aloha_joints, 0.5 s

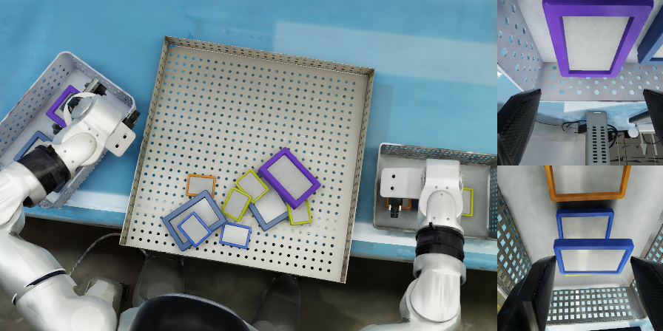R joints -74 -59 82 41 -9 1 66, 342 -320 58, 10 -28 -95, 99 14 6, 57. L joints -73 72 -84 4 29 19 -73, 318 321 95, 21 55 -81, -93 36 1, 78. Camera 135 -35 966, 19 5 -98, 25 -97 0
[-1.268, 1.264, -1.460, 0.067, 0.513, 0.326, -1.282, 0.92, -1.292, -1.032, 1.433, 0.718, -0.151, 0.014, 1.146, 0.67]

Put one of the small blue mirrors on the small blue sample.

[-1.268, 1.264, -1.460, 0.067, 0.513, 0.326, -1.282, 0.92, -1.240, -0.976, 1.443, 0.808, -0.155, -0.011, 1.078, 0.45]
